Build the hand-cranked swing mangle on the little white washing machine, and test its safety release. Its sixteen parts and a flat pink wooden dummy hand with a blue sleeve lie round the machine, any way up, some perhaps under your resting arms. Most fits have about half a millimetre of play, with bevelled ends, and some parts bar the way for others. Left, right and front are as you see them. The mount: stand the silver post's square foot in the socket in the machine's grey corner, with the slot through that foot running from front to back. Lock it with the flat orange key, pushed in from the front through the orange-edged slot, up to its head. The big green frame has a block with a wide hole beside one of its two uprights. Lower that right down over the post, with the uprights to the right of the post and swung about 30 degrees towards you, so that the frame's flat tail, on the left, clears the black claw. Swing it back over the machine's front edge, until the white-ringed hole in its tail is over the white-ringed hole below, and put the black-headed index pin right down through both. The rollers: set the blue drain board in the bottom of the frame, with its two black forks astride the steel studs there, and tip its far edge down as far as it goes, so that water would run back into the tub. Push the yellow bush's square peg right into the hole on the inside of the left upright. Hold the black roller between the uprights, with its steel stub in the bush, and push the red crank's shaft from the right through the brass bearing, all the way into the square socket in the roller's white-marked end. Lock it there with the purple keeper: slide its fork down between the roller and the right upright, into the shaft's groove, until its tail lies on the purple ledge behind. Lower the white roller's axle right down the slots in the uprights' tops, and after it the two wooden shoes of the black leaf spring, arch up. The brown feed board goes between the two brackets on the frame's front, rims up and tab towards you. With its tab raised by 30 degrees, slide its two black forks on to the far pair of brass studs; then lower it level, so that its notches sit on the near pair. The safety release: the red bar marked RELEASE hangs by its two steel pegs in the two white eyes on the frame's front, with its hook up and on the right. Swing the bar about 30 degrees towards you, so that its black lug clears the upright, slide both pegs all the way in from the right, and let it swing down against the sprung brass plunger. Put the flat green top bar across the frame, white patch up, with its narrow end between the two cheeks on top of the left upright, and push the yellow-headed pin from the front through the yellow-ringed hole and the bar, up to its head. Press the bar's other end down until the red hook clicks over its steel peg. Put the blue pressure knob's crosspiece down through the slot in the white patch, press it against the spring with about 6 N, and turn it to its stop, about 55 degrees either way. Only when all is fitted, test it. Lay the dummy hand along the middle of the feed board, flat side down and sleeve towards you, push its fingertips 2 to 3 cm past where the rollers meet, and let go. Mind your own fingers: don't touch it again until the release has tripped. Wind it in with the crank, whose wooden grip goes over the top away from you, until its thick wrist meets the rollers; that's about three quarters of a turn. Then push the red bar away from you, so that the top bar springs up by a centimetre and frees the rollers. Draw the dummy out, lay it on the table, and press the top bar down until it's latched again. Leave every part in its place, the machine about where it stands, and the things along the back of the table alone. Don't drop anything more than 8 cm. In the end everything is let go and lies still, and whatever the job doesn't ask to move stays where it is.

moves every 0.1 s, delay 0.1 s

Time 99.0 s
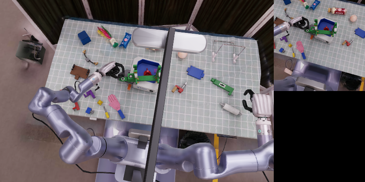C573 R633727309449572547502446584023e622661242 L481761353592526471530499595015e407686296

L500510499
L500500500500500500491
L500500500
hold
L500503500
